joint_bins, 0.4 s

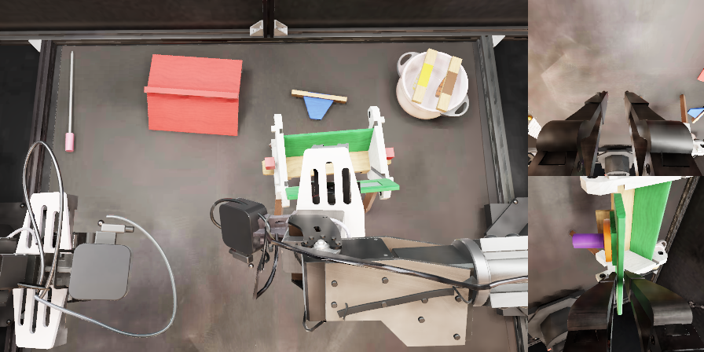R joints 3 15 -12 -26 101 -1, 80 -89 229, 42 -23 -88, 91 8 42, 5. L joints -4 -27 33 4 68 -3, -3 201 211, 0 -31 -95, 100 -1 0, 15. Camera 4 -1 705, 20 1 -98, -1 -100 -1

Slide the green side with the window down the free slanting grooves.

128 128 128 128 128 128 0 128 128 128 128 129 128 69
